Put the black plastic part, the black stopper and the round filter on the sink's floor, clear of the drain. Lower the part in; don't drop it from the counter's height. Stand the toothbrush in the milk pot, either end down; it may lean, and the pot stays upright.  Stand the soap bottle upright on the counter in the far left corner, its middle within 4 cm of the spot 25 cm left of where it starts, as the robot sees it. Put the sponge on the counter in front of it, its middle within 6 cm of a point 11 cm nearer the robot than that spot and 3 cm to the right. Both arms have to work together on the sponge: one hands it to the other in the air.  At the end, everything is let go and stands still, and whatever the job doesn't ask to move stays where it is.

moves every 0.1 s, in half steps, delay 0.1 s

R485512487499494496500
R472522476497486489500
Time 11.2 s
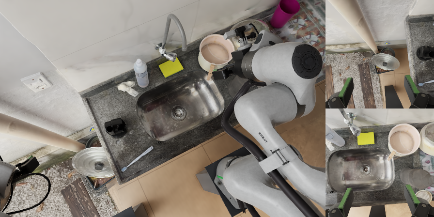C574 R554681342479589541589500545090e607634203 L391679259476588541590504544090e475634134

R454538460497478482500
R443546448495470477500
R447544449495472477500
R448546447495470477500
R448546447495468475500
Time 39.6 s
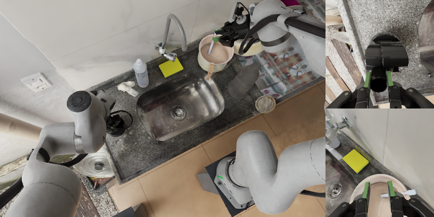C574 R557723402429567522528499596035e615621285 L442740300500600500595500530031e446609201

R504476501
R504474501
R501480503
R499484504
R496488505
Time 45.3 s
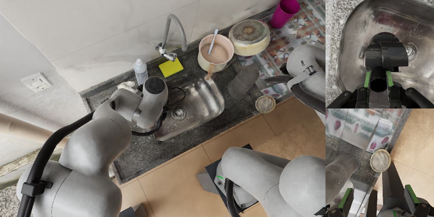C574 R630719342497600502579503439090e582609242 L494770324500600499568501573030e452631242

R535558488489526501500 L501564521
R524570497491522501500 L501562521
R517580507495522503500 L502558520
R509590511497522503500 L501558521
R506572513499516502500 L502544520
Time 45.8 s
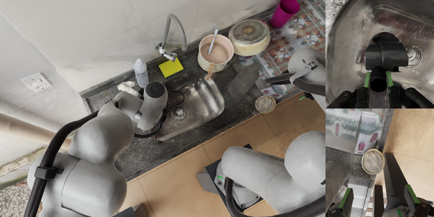C574 R633730339494600495569500428090e585608252 L494780324500600499568501573030e453636247

R503578511499516502500 L502540520
R498582512499518502500 L502538520
R496590511499520502500 L500538519
R495576509499516502500 L501534517
R495578509499514502500 L501532517
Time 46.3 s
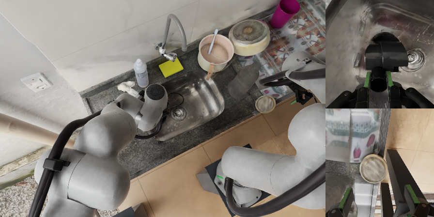C574 R633745340490599492560500420090e589608265 L494786324500600499568501573030e454640250

R494574511501514503500 L501530517
R496572513502514501500 L501528517
R498564512502512501500 L501526517
R501550511503508499500 L501522517
R505540512503506499500 L501520517
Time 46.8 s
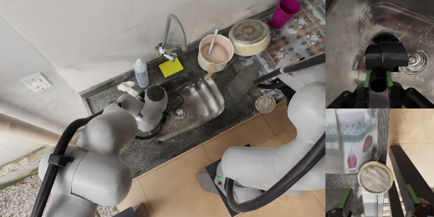C574 R631758340485598491551500414090e592611277 L494790324500600498568501573030e455642252

R506530515 L501518515
R506524515503502499500 L501518515
R504522514 L501518515
R504520514 L501516515
R504520514505498497500 L499516515
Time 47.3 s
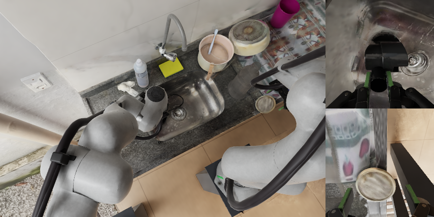C574 R631764339484598490547499412090e593613283 L494791325500600499568501573030e455643253

R502520513505500497500 L499516515
R502516513 L499514515
R502510513505496497500 L499512515
R504506514505494497500 L501510515
R504502514505494497500 L501510515
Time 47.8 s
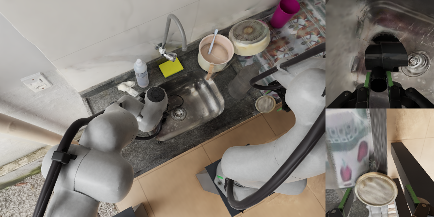C574 R631767340483598489545498411090e594614287 L494792325500600499568501573030e456644254

R504500514506494496500 L500510513
R503498511506494496500 L501508509
R503498511506494496500 L501504504
R499498508505496497500
R499500504
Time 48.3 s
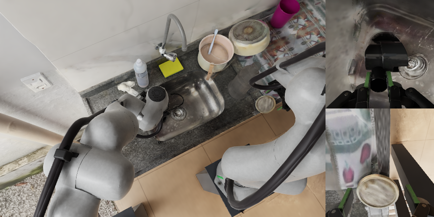C574 R632767341484598491546499411090e594614287 L494793327499600500568500573030e456646254

L497502497
L497502497
R499500496 L497500497
R497500495 L497500497
L497500497
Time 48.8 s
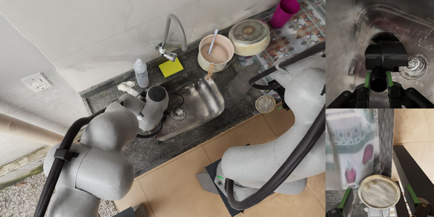C574 R632767342485598492547500412090e594614287 L494794327499600500568500573030e456646254

L497500497
L497500497
hold
hold
L499500497500498500524
L499500497500498500524
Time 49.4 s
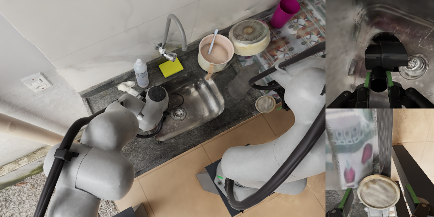C574 R631768341485598491547500412090e594614287 L494794327499600500568500574030e456646254

L499500497500498500524
L501500498500500500517
L505496497500500500508
L504496499
L504496499
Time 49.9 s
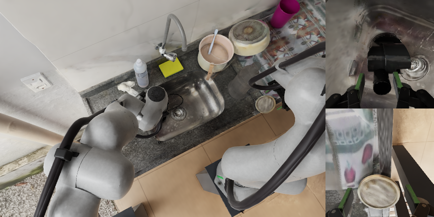C574 R631767341485598492547500412090e593614287 L494794327499600500568501574055e456646254

L504496499
L503496499
L502496501
L500496500
L500496500
L500480500
L500464500
L500430500
L500404494
L496380492499500502500
L490366491501500504500
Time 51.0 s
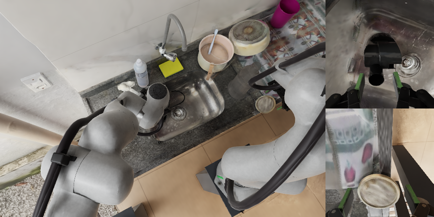C574 R631767341485598492547500412090e593614287 L495784329499600502567499574055e456641250

L484370499508502513500
L481382506515502519500
L477400518522502528530
L474416527527502534530
L474424536529500539527
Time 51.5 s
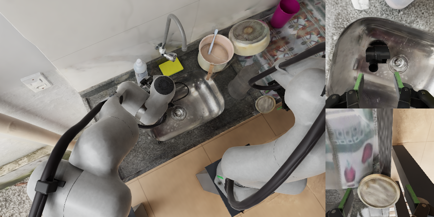C574 R631767341485598492547500412090e593614287 L494764334489599512568499573062e457630241

L474428542531500540518
L473428550533500540509
L473426556533500540500
L474424561535500541500
L475424563535500541500
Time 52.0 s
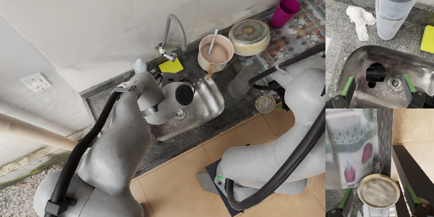C574 R631767341485598492547500412090e593614287 L489749343465587535569500572085e465626234

L478426562534500538500
L480428561534500538500
L483440553529500533500
L485452548525500527500
L489474534515500518500
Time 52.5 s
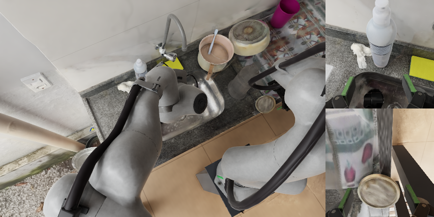C574 R631767341485598492547500412090e593614287 L487736351449570550570499571085e469626232

L492492525507498511500
L494502517502498507500
L495508515500498506500
L498508514
L498510512
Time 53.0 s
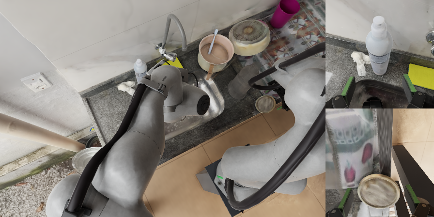C574 R631767341485598492547500412090e593614287 L485733354446565553570499572085e471627232

L499508510
L499506508
L500502506
hold
hold
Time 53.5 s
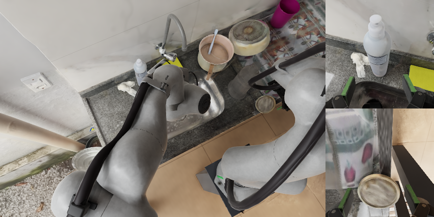C574 R631767341485598492547500412090e593614287 L485734355444564553569501572085e472628233

L499496497
L499498497
L499498496
L499498496
L499498496
L499498496
L499498496
R501508503500496500500 L499498496
R501516504500492500500 L499498496
R497524503500486500500 L492502504
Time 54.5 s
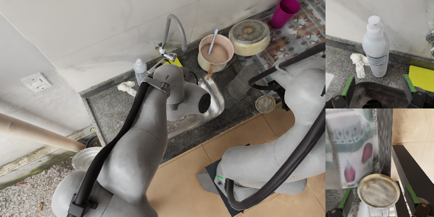C574 R631767341484598492547500412090e593614287 L486734356444564553570501572085e472628233

R493532502500484500500 L484504510
R485532499500486500500 L474508521
R482530498501490498500 L467514529
R477524494501494498500 L464520539
R477520493 L466526546
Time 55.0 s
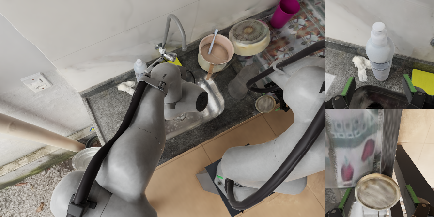C574 R629770340484598489554499416090e593615289 L481733357443563552569502573085e471628234

R481516494 L479526544
R483512494 L486526544501504496500
R484510497506500496500 L491526541501504496500
R484508497506502496500 L494524538501504496500
R484506497505502497500 L495524536502504494500
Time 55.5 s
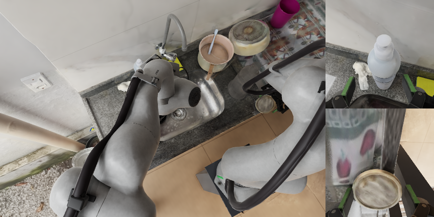C574 R626772338484598488555499417091e593615289 L476735361442563552568502573085e470630236

R486506498 L498520533502504494500
R487504496 L496520530502504494500
R487504496 L496518530501504496500
R485504495 L494520532
R485504495 L496520530499504496500
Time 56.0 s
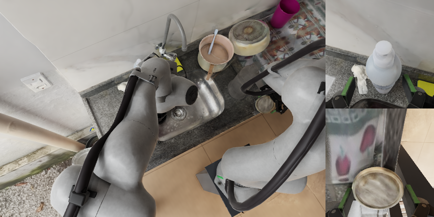C574 R625772337484598488555499416091e593615289 L474736363442563552568502573085e470631238

R488502498505502497500 L500520527500504494500
R493500502506502496500 L503518524500504494500
R494500504506502496500 L506516521500504494500
R494500504505502497500 L506516519
R494500504505502497500 L506516519
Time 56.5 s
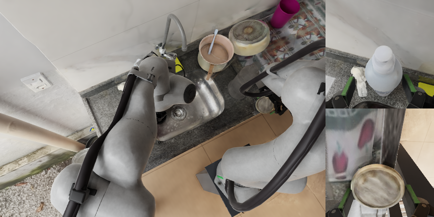C574 R624773336484598488555499417091e592615289 L473737365443563553569502572085e470632239

R496498505 L505514516
R497498503 L503512511
L502506507
L504502501
L504498499
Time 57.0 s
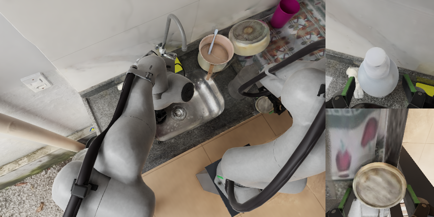C574 R623772337485598490555500416091e592614288 L473739367445564553570501571085e469633240

L503496497
L501498496
L499498496
L497498495
L497498495
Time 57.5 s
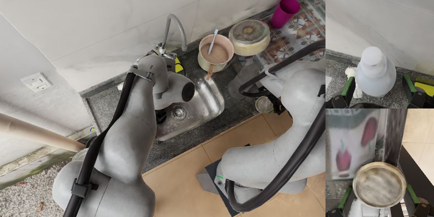C574 R623772337485598491554500416091e592614288 L474739368445564554570500571085e470634241

L497498495
L497498495
L497498495
R502502501500500500460 L499498496499498502460
R502502501500500500460 L499498496499498502460
R502502501500500500460 L499498496499498502460
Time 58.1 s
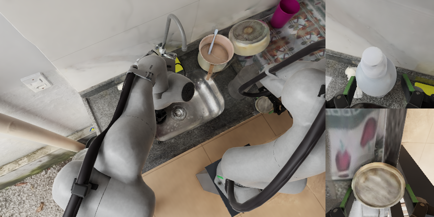C574 R623772337485598491554500416086e592614288 L474739367445564554570500571072e469634241

R500502500498498499460 L497498495499498502460
R500502500498498499460 L497498497500498500460
R501502498498498499460 L499498497500498500460
L499498497500498500460
L499498497500498500460
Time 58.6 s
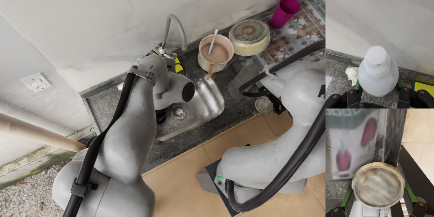C574 R623772337485598491554500416086e592614287 L474739367445564553570500571056e469634241

hold
hold
hold
hold
R505488497 L501482496
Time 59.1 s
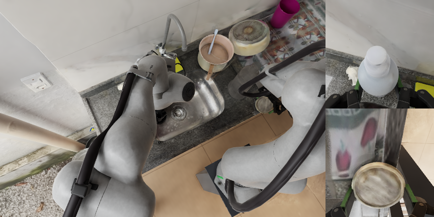C574 R623772337485598491555500416086e592614287 L474739367445564553569501572056e469633240

R508472496 L502466494
R510456495 L505448491
R510442495 L506432489
R506432496 L506426487
R503430497 L505428485
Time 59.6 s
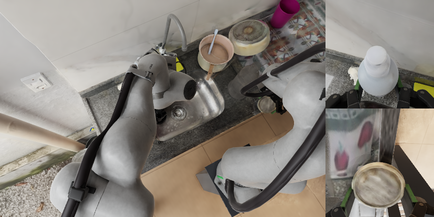C574 R625769336487598489556498417086e592613285 L474734367444565552569501573056e469632239

R499444497 L502448486
R495460496 L502468488
R493476496 L501484492
R492484493 L500492494
R492488493 L501494496
